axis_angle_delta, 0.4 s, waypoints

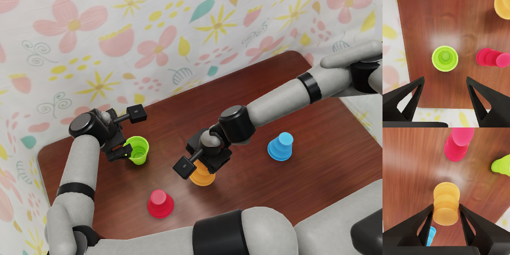R 335 59 136, -2 12 -99, 95 30 2, 54. L 495 239 145, 0 -23 -97, -100 1 -1, 90. Camera 24 261 969, 45 -23 -87, -46 -89 0

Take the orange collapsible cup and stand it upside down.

right position: -0.6 0.9 -3.3; rotation: -0.95 -0.25 0.21 7.2; gripper: 4.9
left position: 0.4 0.6 -2.3; rotation: 1.00 -0.01 -0.03 9.9; gripper: 9.0
